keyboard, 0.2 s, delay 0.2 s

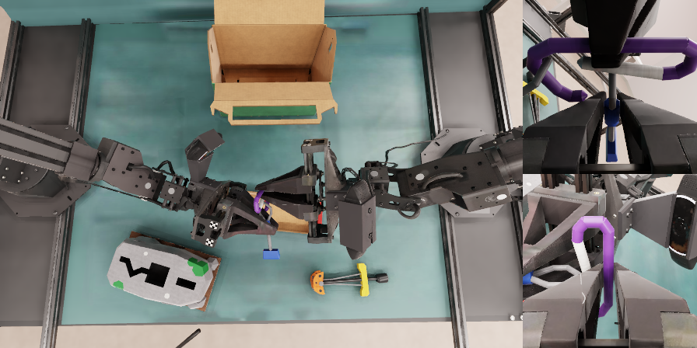R 20 467 64, -96 27 1, -12 -47 88, 5. L 22 497 13, 94 -7 -32, -23 -84 -49, 7. Camera 681, 2 98 19, 100 -2 0

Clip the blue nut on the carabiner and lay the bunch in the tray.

R> r1 w1 x5 L> s1 x7
